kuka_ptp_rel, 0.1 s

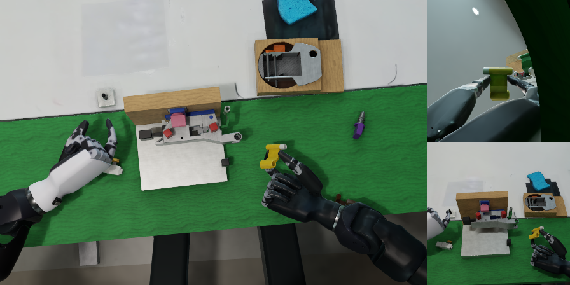R joints -23 -42 51 -7 160 11 -8, 425 -100 95, 71 45 54, 10 69 -71, 23, tips 6 96 172, 8 139 186, -6 94 121, -25 98 124, -43 98 120. L joints -29 55 -41 4 110 9 40, 495 230 111, 95 -8 -31, -2 -98 18, 34, tips 5 114 164, 5 171 168, 14 113 108, 34 116 106, 51 119 104. Camera 306 23 1218, 13 -1 -99, -5 -100 0

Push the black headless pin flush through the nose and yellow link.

R: GRIP(0.2)
L: PTP_REL {A1 -0.21, A2 -1.16, A3 0.08, A4 2.06, A5 2.49, A6 0.24, A7 0.17}
L: GRIP(32.6)
